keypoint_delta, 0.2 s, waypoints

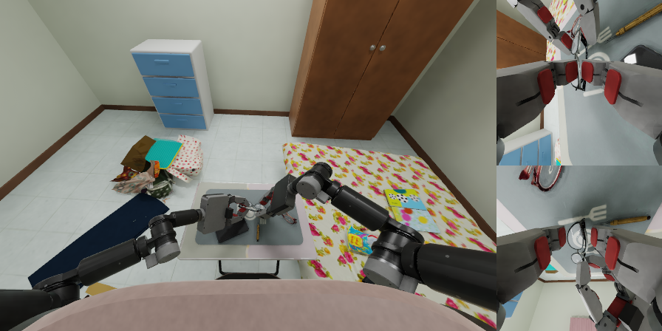R 63 787 388, -40 90 14, -29 2 -96, 57. L -7 771 391, 64 63 45, -18 69 -70, 10. Base. Camera 829, 0 76 65, 100 0 0

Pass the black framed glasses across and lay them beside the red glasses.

R500500500502500504499501495 L500500500501497504499503497 B500500500
